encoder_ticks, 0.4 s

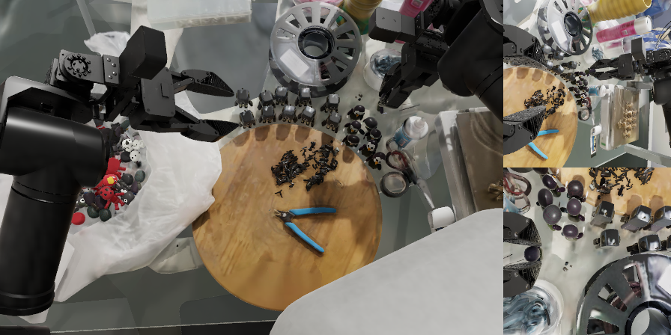R joints -46 -33 47 -68 18 37 80, 507 -261 43, -5 24 -97, 95 -28 -12, 20. L joints -26 33 -20 -108 1 37 -81, 445 63 235, 0 -82 -58, -100 0 0, 51. Camera 153 77 884, 28 -5 -96, -16 -99 0
1527,1673,2586,1269,2257,2466,2955,20,1755,2422,1818,820,2064,2464,1130,51

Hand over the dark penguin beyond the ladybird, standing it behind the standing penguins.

1523,1674,2588,1275,2257,2466,2957,0,1755,2422,1818,820,2064,2464,1130,51
